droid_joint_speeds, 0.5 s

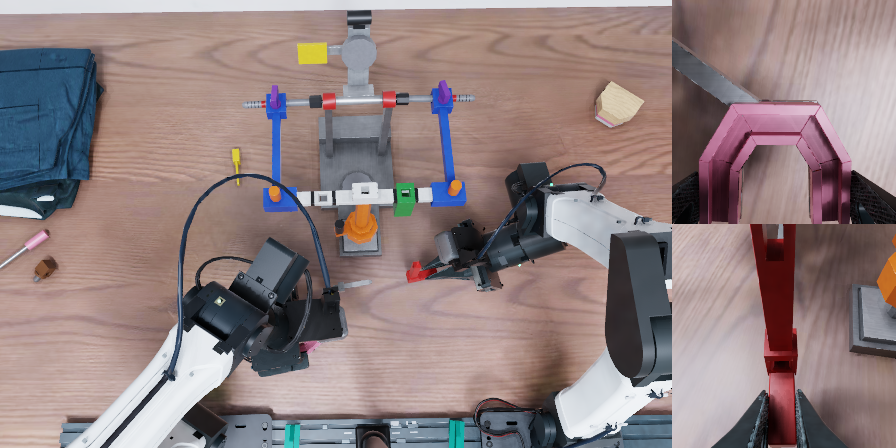R joints 4 106 51 -46 -58 -104, 238 -91 58, -16 84 -52, 98 20 1, 12. L joints -34 63 37 -52 11 47, 146 117 77, 7 -26 -96, -99 -16 -2, 68. Camera 22 55 891, 33 0 -94, -1 -100 0

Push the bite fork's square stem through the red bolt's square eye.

[0.00, -0.01, -0.01, 0.02, 0.02, 0.02, 1.00, -0.13, 0.11, 0.08, 0.06, 0.00, -0.10, 0.70]
